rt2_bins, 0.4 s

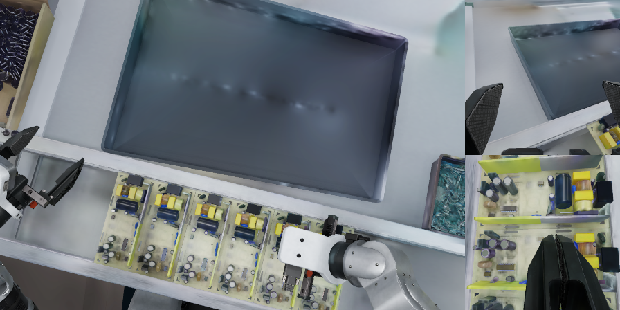R 164 -77 98, -3 65 -76, 100 -1 -4, 0. L 229 279 166, 89 -37 -28, -36 -93 7, 82. Camera 152 -1 851, 18 4 -98, 23 -97 0

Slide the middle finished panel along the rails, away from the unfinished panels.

0 111 132 105 128 128 128 255 128 128 128 128 128 128 0
